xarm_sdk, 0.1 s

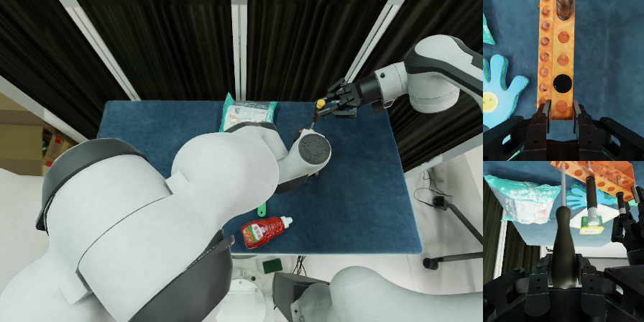R 575 -216 234, -15 85 -51, -98 -18 0, 28. L 421 -160 85, 23 -8 -97, -33 -94 0, 22. Camera 118 6 872, 38 2 -93, 7 -100 0
right.set_servo_cartesian([574.5, -215.7, 233.8, 179.9, 59.4, -79.8])
right.set_gripper_position(281)
left.set_servo_cartesian([421.4, -160.3, 85.0, 179.9, -13.9, -19.1])
left.set_gripper_position(225)

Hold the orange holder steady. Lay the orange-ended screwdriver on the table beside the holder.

right.set_servo_cartesian([572.8, -218.2, 256.4, 179.5, 61.1, -80.2])
right.set_gripper_position(2)
left.set_servo_cartesian([419.6, -159.4, 79.0, 180.0, -13.6, -19.2])
left.set_gripper_position(0)
